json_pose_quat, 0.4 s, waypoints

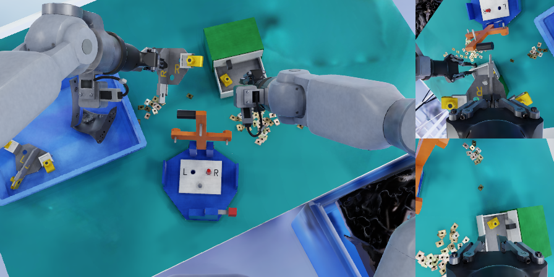R 586 -85 99, 44 27 -86, 88 6 47, 20. L 550 81 306, 27 -44 -86, 21 90 -39, 4. Camera 115 3 1254, 29 0 -96, -2 -100 0
{"right": {"position": [0.586, -0.085, 0.099], "rotation": [0.079, 0.637, 0.724, 0.254], "gripper": 0.020}, "left": {"position": [0.550, 0.081, 0.306], "rotation": [0.158, 0.071, 0.961, -0.215], "gripper": 0.004}}

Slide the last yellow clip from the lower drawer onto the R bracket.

{"right": {"position": [0.608, -0.073, 0.085], "rotation": [0.090, 0.482, 0.861, 0.131], "gripper": 0.023}, "left": {"position": [0.464, 0.141, 0.213], "rotation": [0.026, 0.246, 0.947, -0.204], "gripper": 0.000}}
